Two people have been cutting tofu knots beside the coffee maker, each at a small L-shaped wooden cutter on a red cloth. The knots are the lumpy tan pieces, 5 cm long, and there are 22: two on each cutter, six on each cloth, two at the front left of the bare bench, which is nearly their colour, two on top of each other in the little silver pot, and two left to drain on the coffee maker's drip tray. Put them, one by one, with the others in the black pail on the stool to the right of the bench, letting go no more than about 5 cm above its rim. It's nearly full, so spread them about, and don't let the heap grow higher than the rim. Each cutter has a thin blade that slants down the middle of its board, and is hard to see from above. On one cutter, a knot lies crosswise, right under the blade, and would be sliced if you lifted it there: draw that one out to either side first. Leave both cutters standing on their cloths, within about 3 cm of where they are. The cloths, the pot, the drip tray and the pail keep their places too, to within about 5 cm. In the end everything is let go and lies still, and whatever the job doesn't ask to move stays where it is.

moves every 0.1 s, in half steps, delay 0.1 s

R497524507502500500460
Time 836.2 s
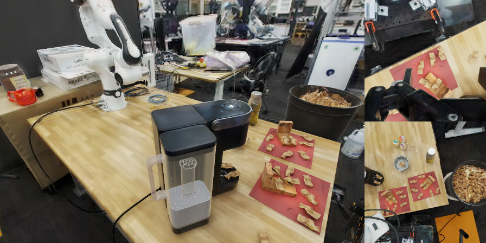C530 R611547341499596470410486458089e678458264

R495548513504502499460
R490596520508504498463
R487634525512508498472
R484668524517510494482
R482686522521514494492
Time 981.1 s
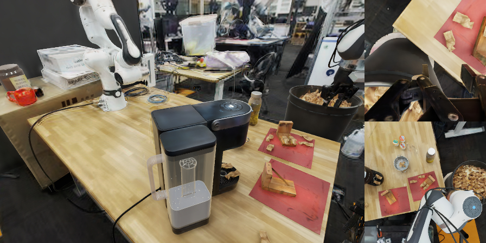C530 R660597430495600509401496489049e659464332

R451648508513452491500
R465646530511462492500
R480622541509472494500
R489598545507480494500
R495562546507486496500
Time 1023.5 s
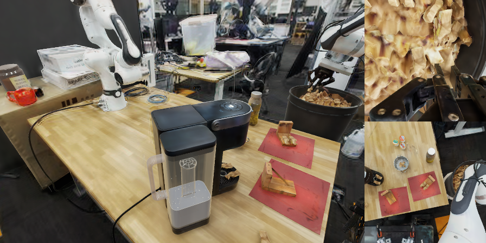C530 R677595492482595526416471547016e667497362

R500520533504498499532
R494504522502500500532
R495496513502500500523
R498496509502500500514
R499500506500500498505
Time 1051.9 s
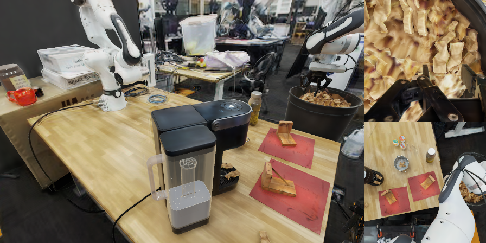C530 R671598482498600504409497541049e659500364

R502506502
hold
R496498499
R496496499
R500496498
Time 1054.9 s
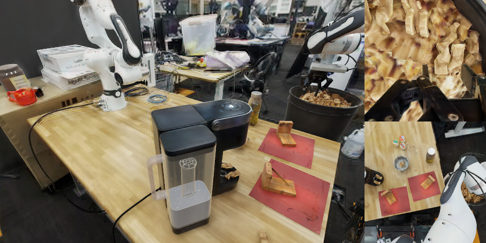C530 R670595481497600503409496541049e659497362

R393426418493518518500
R367440398492522522500
R348468384489528527500
R340488377488532529500
R340504377486536531500
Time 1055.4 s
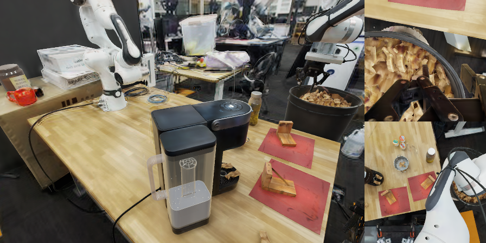C530 R648585465487599498415490552049e654482353

R345510380486538533500
R349512382486540533500
R352510385484542534500
R355510387482544534500
R353508391480544533500
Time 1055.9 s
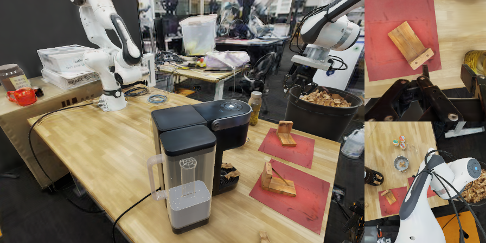C530 R619589442467594491431483571049e650472342

R356510393478544533500
R356512394476544531500
R359518396475542529500
R359522400475542529500
R362530402473540528500
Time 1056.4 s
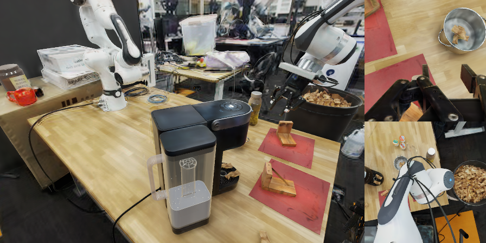C530 R592594419447583484452486587049e647468336

R364534405473538526500
R369544408472536524500
R370554412474534522500
R373568416476530521500
R372582420477526519500
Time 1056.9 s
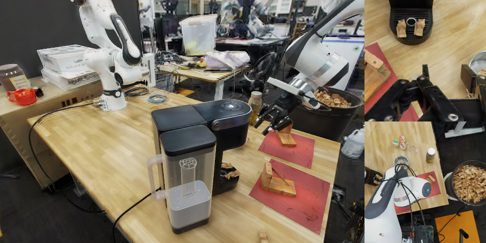C530 R568602395433571481471499596049e642468336

R383586436483520518500e450558553
R392584450487518515500e448564555
R410570477492514512500
R422554499496512509500
R440530524500510508500
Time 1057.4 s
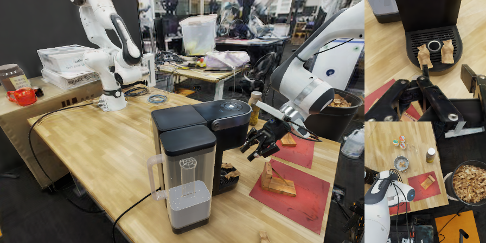C530 R553616377427565478478508597049e635474340

R453514540504508507500
R462504546504508507500
R468502545506508507500
R470502543504508507500
R470504541504508507500
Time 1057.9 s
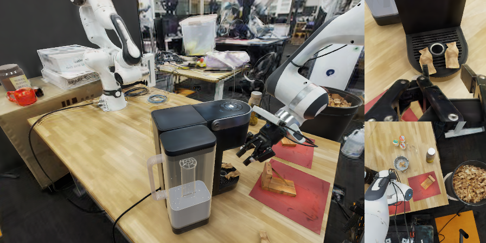C530 R551618378427564478479508597049e634477342

R472504534503506505500
R479504527503504504500
R489502517
R496500509
R501496504
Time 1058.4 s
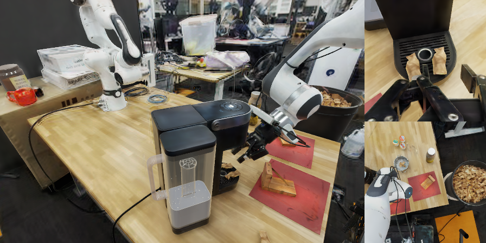C530 R547619383425563481481507598049e633479344

R504496499
R503496495
R503496495
R503496493
R503496495
R503496495
R503496495
R503496495
R503496495
R503496495
R503496495
R503496495
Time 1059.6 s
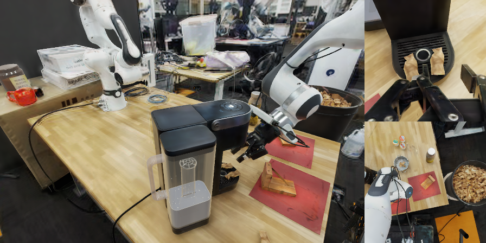C530 R547619383424563481481507598049e633479345

R504496497
R502496498
hold
hold
hold
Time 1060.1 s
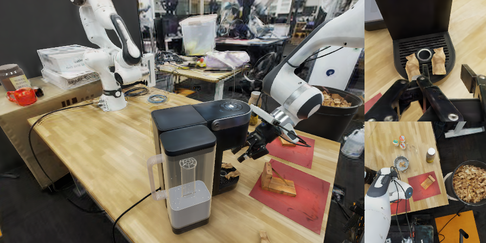C530 R547618382425563481481506598049e633479344

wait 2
R481516498500500502500
R463530497501498504500
R448542494
R440556494
R443556501
R453552508
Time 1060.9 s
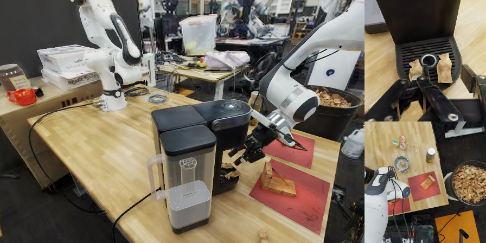C530 R542621379424563480480506598049e631481345

R466540515
R477530519
R484522520
R486518519
R487516517
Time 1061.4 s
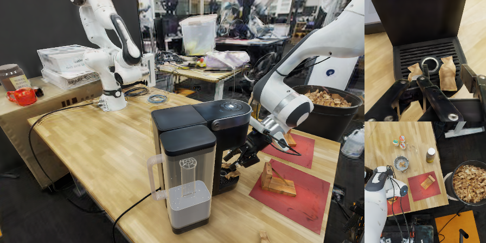C530 R539624379425562480480507598049e628484347

R487516515
R488516513502502502460
R491514508500500500460
R495510505500500500460
R498504502500500500464
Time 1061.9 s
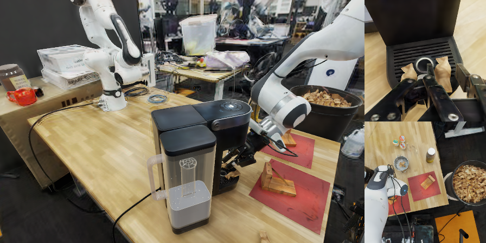C530 R538626381424562481480506598026e628486348

R500498500500500500474
R502496498500500500483
R504496497500500500485
R504496497500500500484
R504496497500500500485
R504496497
R504496497
R504496497
R504496497
R515474501
R525452503
R554420516500502498490
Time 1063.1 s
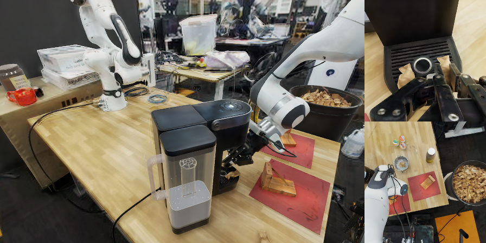C530 R538626381424562482481505598016e629485348

R580396523
R618388539499504496490
R647390550497508495490
R667402558494510493490
R673412559493512493490
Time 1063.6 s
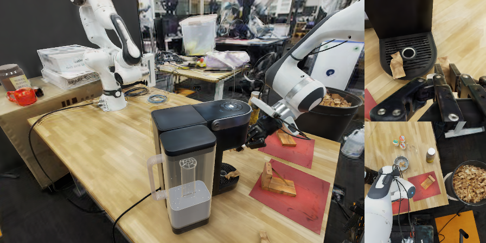C530 R559609395425565489486501599016e639474341

R671420559493514493490
R667426558493516493490
R663428559494518491490
R659430560494518491490
R657430560494520493490
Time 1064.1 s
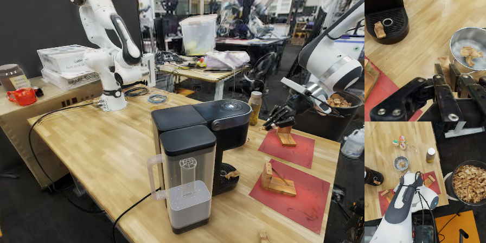C530 R589599410428569499497499600016e649466334

R655432562494520493490
R658434564495522495490
R657436568495522495490
R654438577497522496490
R653440581497522496490
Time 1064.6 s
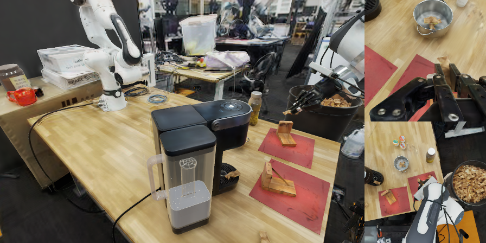C530 R623588427433573513514495599016e658462330

R654446585498522498490
R656452585496520499490
R659466588496520499490
R659480592496518499490
R660502596494518501490
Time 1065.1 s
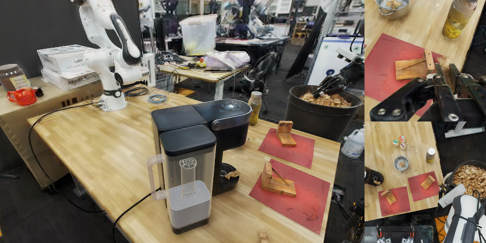C530 R650579441437573526528490596016e664464331

R663518598494516501490
R663540600494514501490
R663556600494512501490e548598607
R641576590492508502490e548606607
R619590582493506504490
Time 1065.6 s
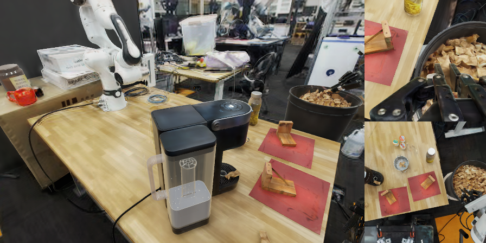C530 R681582457441573535539488591016e672473342

R579588566495504503490
R552578553495502505490
R526552536497498505533
R509526525497496505533
R501508516499496504532
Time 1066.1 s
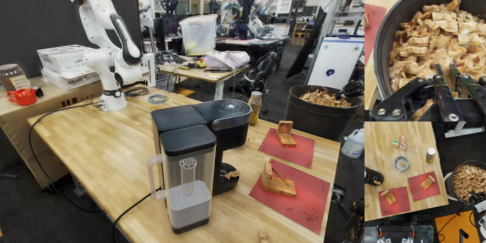C530 R693595464443574536542489590025e678484352

R498500509499496504523
R499498504499496504514
R498502500497496505506
R500504500
R502506502
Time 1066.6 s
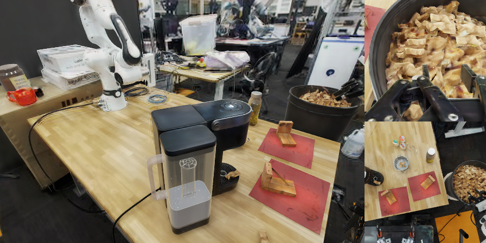C530 R692594465441573535541490591048e678486353

R500506502
R500504502
hold
hold
hold
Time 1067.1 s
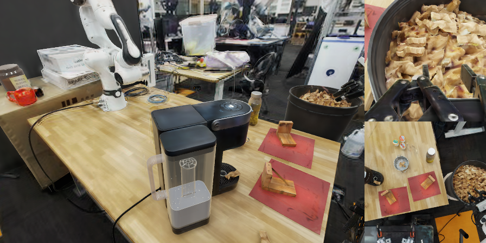C530 R693595466440573534540490591048e679488354

hold
hold
hold
hold
hold
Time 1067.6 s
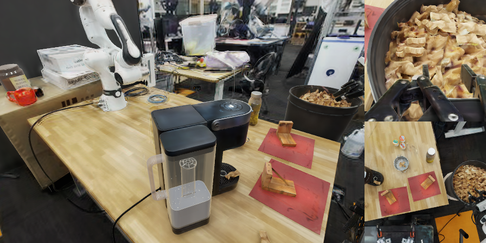C530 R693595466440573534541491591048e679488354

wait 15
R499500496
R499500496
R499500496
hold
hold
hold
hold
hold
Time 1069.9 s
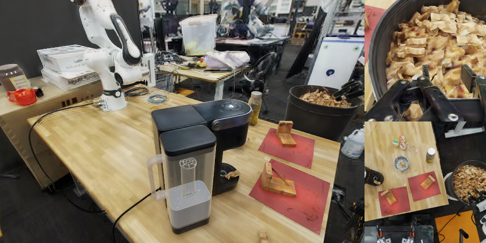C530 R692595466440573534541491591048e678486353

R495486485500498498500
R488470470
R459446449497492496500
R434424434497488496500
R394424419497484496500
R365432409495480497500
